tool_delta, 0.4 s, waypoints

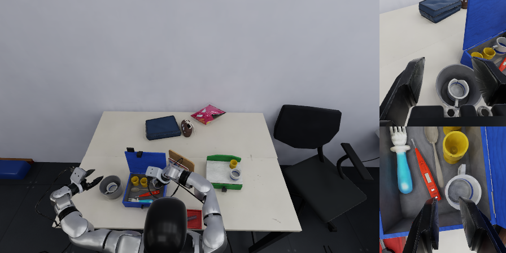R -151 923 418, -47 88 7, 15 0 99, 28. L -425 827 417, 49 37 79, 85 0 -53, 57. Camera 1008, 1 75 66, 100 -1 0

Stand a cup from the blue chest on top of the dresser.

R494500534499500500501 L500500500500500500499
